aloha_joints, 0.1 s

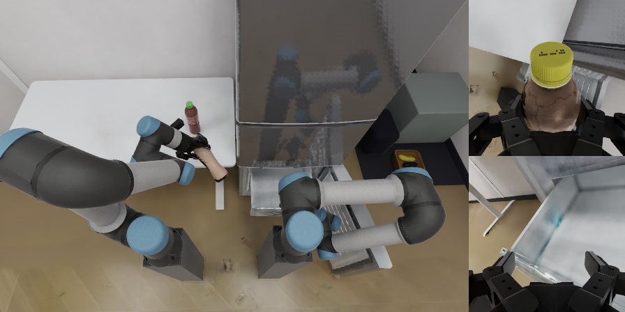R joints -270 -2 133 -168 -56 -125, 274 -314 187, 55 66 -50, 48 -75 -45, 85. L joints -205 -89 146 -169 -118 -51, 363 103 602, 10 -57 -82, 32 -76 57, 61. Camera -191 -20 1560, 49 -1 -87, -2 -100 0
[-3.574, -1.561, 2.556, -2.950, -2.061, -0.888, 0.72, -4.706, -0.040, 2.324, -2.939, -0.975, -2.184, 1.00]

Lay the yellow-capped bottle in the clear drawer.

[-3.561, -1.566, 2.559, -2.933, -2.086, -0.908, 0.25, -4.703, -0.067, 2.361, -2.950, -0.974, -2.180, 1.00]
